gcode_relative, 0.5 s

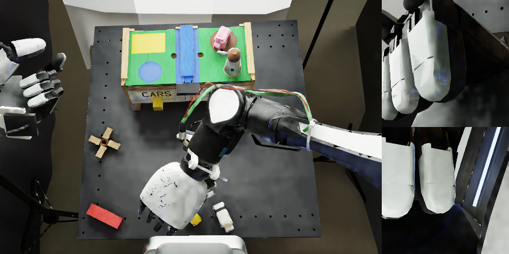R 263 29 58, -36 -35 -86, 69 -72 0, 30, tips 39 100 68, 41 45 74, 22 74 4, 36 74 -10, 49 73 -28. L 506 260 216, 82 -52 25, 8 -34 -94, 35, tips 24 -101 84, 23 -39 86, 23 -73 23, 39 -70 12, 57 -68 2. Camera 129 -10 839, 35 4 -94, 0 -100 -5

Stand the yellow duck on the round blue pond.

T1 G91 G1 X-0.7 Y0.8 Z-15.1 A0.0 B0.0 C0.0 S36.5
T2 G91 G1 X0.0 Y0.0 Z0.0 A0.0 B0.0 C0.0 S40.3
